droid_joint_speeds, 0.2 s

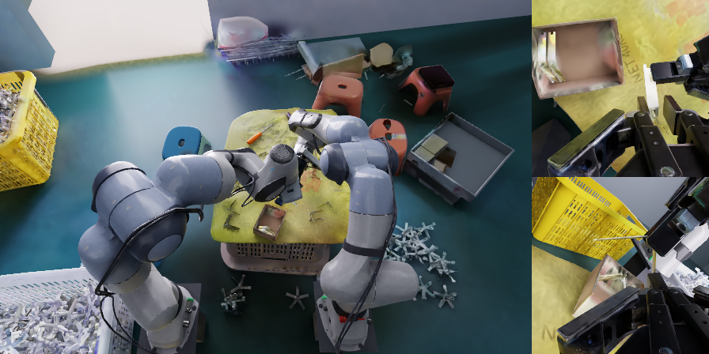R joints -1 52 8 -89 32 65 -16, 388 -105 117, -90 43 -10, 26 71 66, 1. L joints -48 6 -2 -134 3 150 68, 359 -117 151, 13 -11 -99, 86 -49 16, 22. Camera -190 -26 1188, 52 -1 -85, -2 -100 0

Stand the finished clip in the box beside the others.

[0.00, 0.00, 0.00, 0.00, 0.00, 0.00, 0.00, 1.00, 0.01, 0.01, -0.01, 0.02, 0.01, -0.02, -0.01, 0.75]
